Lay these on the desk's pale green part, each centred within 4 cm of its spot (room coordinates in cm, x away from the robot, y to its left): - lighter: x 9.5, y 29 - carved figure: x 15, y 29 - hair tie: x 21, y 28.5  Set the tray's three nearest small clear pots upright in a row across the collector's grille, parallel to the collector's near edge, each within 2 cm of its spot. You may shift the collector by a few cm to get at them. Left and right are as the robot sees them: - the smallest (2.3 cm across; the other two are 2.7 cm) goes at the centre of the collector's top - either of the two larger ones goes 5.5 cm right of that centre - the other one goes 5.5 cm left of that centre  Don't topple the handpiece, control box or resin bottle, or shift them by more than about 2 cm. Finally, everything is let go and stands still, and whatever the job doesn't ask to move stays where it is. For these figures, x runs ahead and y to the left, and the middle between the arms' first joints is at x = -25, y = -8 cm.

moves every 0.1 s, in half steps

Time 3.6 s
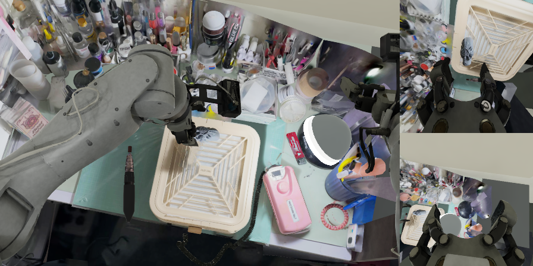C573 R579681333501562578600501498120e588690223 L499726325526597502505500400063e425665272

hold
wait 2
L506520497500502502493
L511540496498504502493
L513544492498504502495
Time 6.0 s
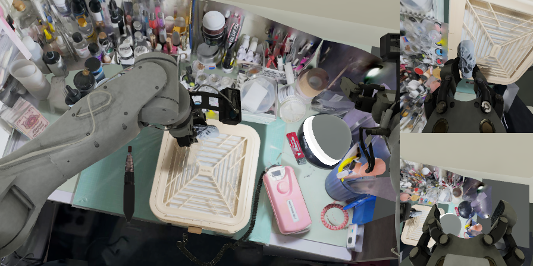C573 R579681333501562578600501498120e588690223 L499731324525597500503499400023e425663273

L487456504e474466513
L491484506
hold
hold
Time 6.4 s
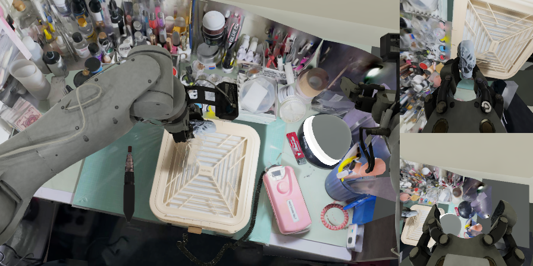C573 R579681333501562578600501498120e588690223 L497727325524597501503500400023e421659274

hold
R490508510498504498500 L485504496
R479518518497508496500 L469508495500498502490
R458528530495510495500 L448514493502496502490
R452534537495512495500e486488535 L437516491505498503490
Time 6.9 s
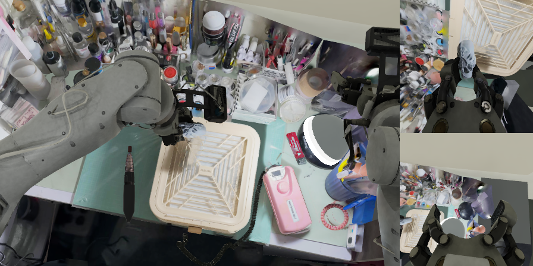C573 R575685338509564577599498490120e584690227 L490729324523597503504502400023e416660272

R446534540495512495500e483484540 L431520490e438488482
R452534539494514491500 L433518489505498503490e442486482
R448534540494514491500 L429516490505498505490
R444536540493512493500 L433516487505498503490
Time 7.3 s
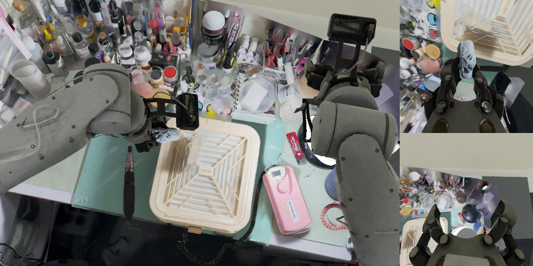C573 R566692345521565573597491479120e578687235 L477732322521598506506505400023e404658268

R446536538493514495495 L433518487
R448536538493514493495 L431518488503498504490
R447542534493514493500 L431518490
R449544531493516495500 L435518489505498503490
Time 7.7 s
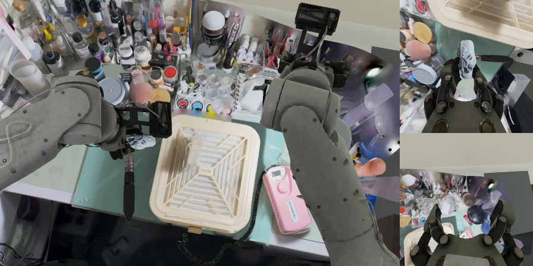C573 R558700352533567566594486468116e567684243 L463735320519598509507507401023e395657262

R453552522491518495500 L431518490505498503490
R456556514489520496500 L433518487503498504490
R464562500487522498500 L431518488503498504490
R470562491488522500500e422486509 L433516487505498503490
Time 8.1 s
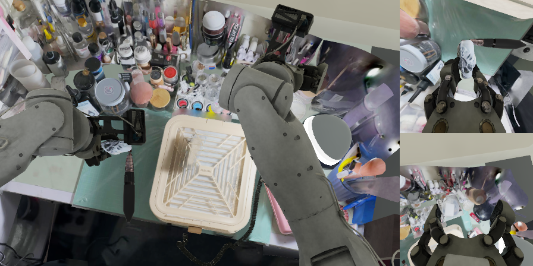C573 R552712354545570555587481455116e555680248 L450739318517598512508511401023e387655256

R484562478488520502495e433498498 L431518488
R484570466487520508495 L433518487503498504490
R497566458487518508500 L431518488503498504490
R507558456489516506500 L433518487505498503490
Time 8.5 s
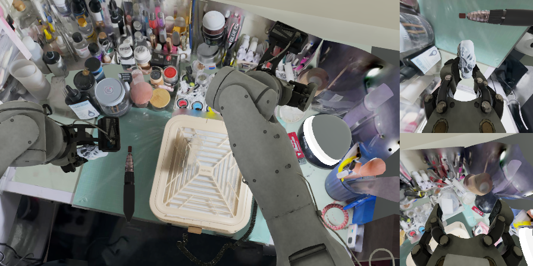C573 R550724348549576543581480445112e547681247 L436742316516598515509514401023e380652250

R514552453491516506500e477524474 L431518488
R518552450489514508500e474528468 L432518485503498504490
R508556444490514512500 L433526489498498500490
R513552447492514510500 L435532489493498497490
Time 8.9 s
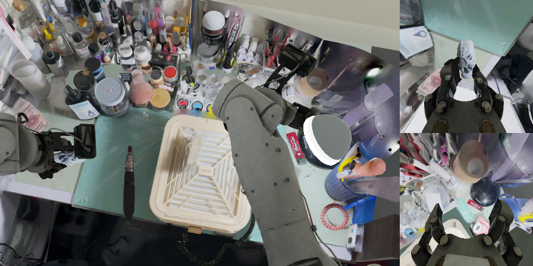C573 R554734338549581533576480438112e544685241 L424746314516598515510514401023e376650245

R517550448491514508500 L452546494484498491490
R524548449491516506500e476520470 L469556495477500484490
R524548449491514506500e468518467 L488552500483500487490
R508554444492514512500 L492542503491498495490
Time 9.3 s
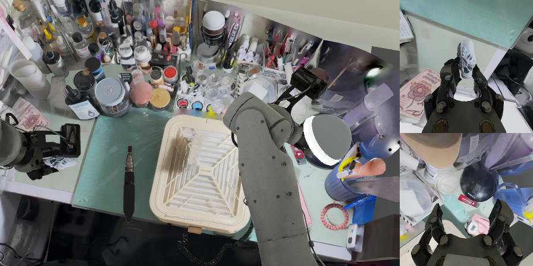C573 R558743328548585523570479432112e541689236 L418756313524597504511502401023e379653247

R508542454493512509495 L500524500496500499519
R512532463495510505495 L502510498498500500519
R511516482496506503500e472498489 L500480498498500500515
R505508493e464492494 L500460498
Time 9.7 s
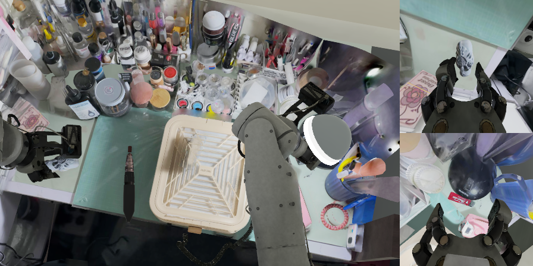C573 R561748322547586518567479429107e539691233 L419755312525597502511499401041e379653247

R487506496 L501450504512500508500
R491504497 L505452505521500515500
L527456501520492511500
Re482494499 L540460507519482507500
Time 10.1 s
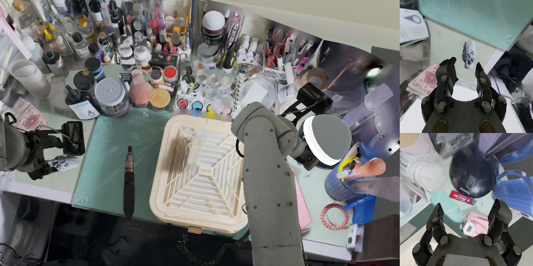C573 R560748322546587518567479428107e536690233 L421746315516597516517514402041e375649244

Re479494498 L552464509511474496500
R493504497 L559468512504472487500
L558470518504470485500
L562468518503470483500
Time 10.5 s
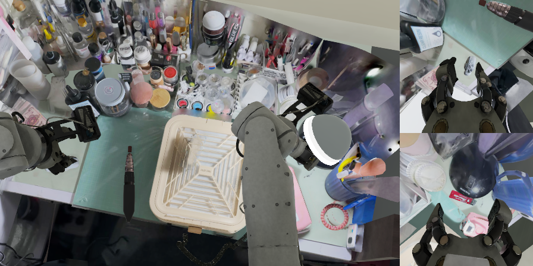C573 R560748322546587518567480428107e534689232 L432739318519595525539515409041e376649244

L562468516501470484500
L560470518501470484500
L562470518503470483500
L560470516503470483500
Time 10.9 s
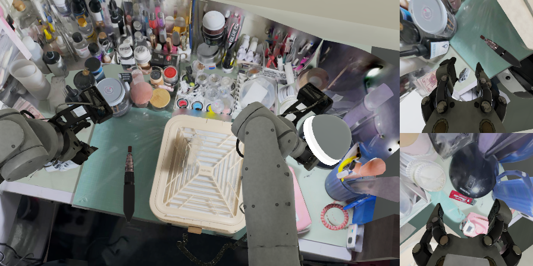C573 R560748322546587518567479428107e534689232 L443733322524592532561511422041e378651246

Re488496500 L562470516501470484500
Re488496500 L558470516502472486500
R494500499 L540480509500484490500
L532484507501486492500
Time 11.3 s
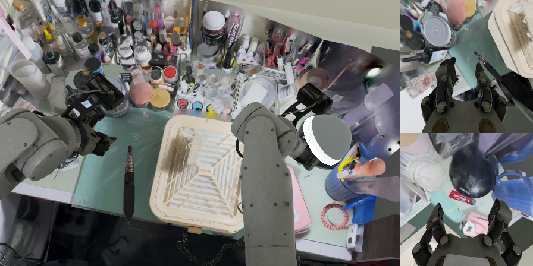C573 R560748322546587518567479428107e533689232 L452728325526589537575506434041e380654248

L528486509501482492500
L534486506501486492500
L527488503501490494500
L520492501501494496500
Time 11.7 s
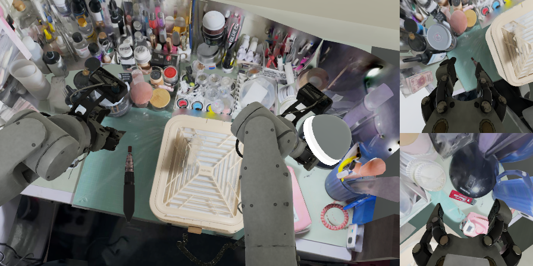C573 R560748322546587518567479428107e533689232 L457726326526588541581503442041e382656249

L516494501499494496500
L515494504499494496500
L515492504501494496500
L515492504502494498500
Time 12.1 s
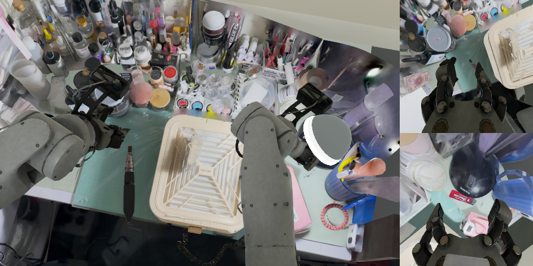C573 R560748322546587518567479428107e533689232 L459724327526587542584501446041e383657250

L517494503499494496500
L515494504499494496500
L507496503
hold
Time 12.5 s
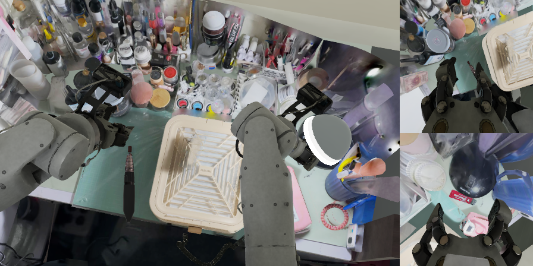C573 R560748322546587518567479428107e533689232 L461724327526586543586500449041e384658251

hold
hold
R503506504506502497500
R503510508511504496500
R500512500508502499500
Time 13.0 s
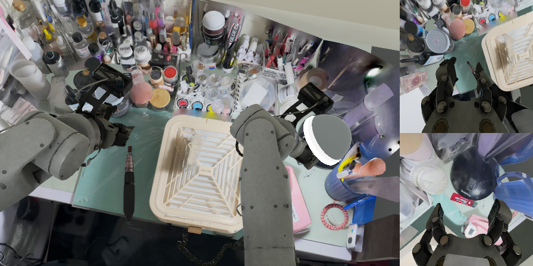C573 R561749323548585521565482426107e532689231 L462723327526586543586499449041e384658251

R502514498506500501500
R504512499511500504500
R506512497509500505500
R509514494507500503500
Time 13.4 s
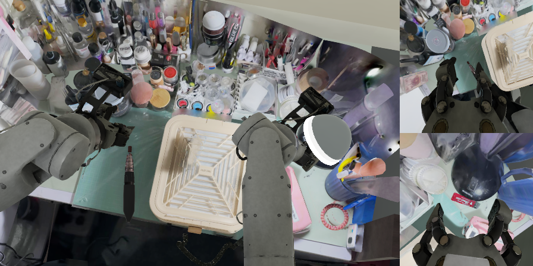C573 R560751324545585527566488426107e532691228 L462724327526586543586499449041e384658251

R511514496509500503500e519518480
R511512496509500503500e521518480
R516510497508500501500
R510512498509500505500
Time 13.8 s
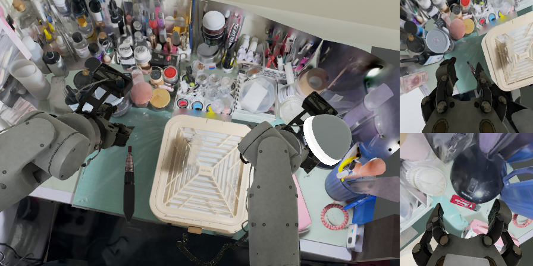C573 R561753324543584533566495425107e534694225 L462724327526586543586499449041e384658251

R507514495507500503500
R509514494504502501500
R508516497
R506514497502500502500
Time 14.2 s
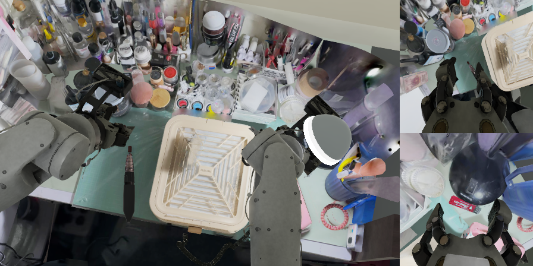C573 R562755323541584535566499425107e534695223 L462724327526586543586499449041e384658251

R503516495e513508494
R505516495e514506498
R508512499
R504512497
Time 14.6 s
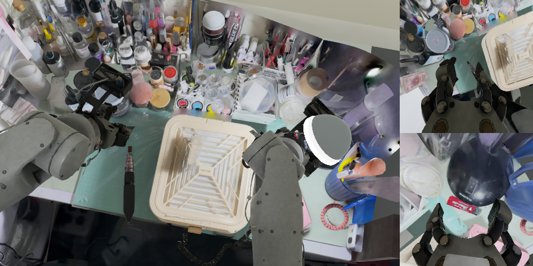C573 R562758323541584536566500425107e536695222 L462724327526586543586499449041e384658251

R504510497
R504510499
R504510499
R500500500
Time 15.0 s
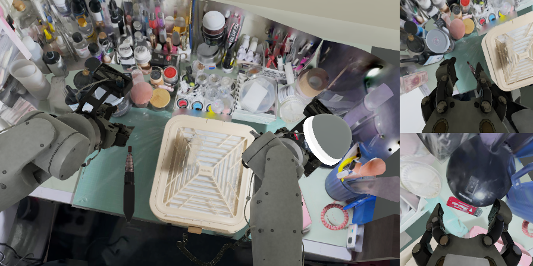C573 R562758323541584536566500425107e536695223 L462724327526586543586499449041e384658251

R500500500
hold
hold
R502500500500500500460
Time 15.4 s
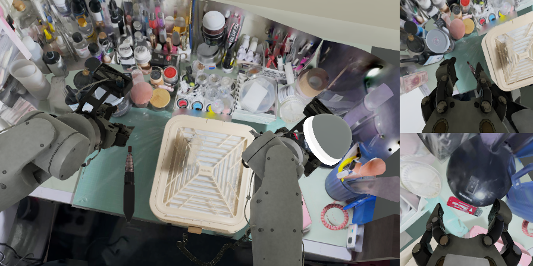C573 R562758324541584536566499425101e536695223 L462724327526586543586499449041e384658251

R502500500500500500460
R498502498500500500469
R497508496500500502487
R497494494496500501488
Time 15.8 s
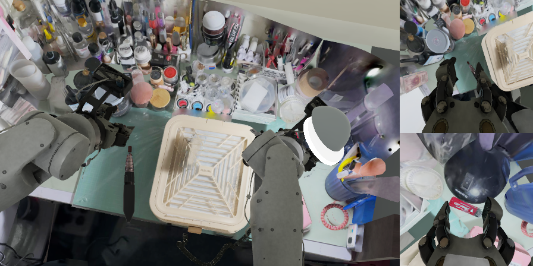C573 R563757324542583536566499425077e536695223 L462724327526586543586499449041e384658251

R495482495494500499488
R492470499487500494489
R488464502480500489493
R485460509480498487500
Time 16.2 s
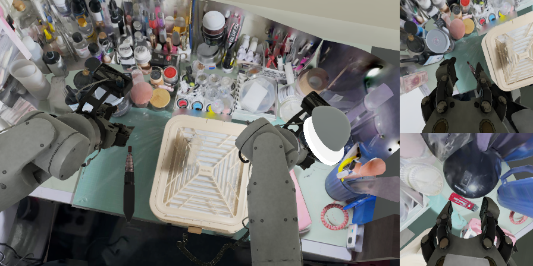C573 R561752322546585525565487425065e536693228 L462724327526586543586499449041e384658251

R483462509478498490500
R489478508489500494500
R495488509
hold
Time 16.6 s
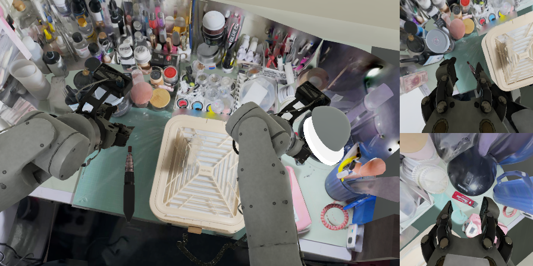C573 R560748324549585520564480426065e536689233 L462724327526586543586499449041e384658251

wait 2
R506492509499494492500
R512484520498488486500
R517476527497480480507
R524472530498476474507
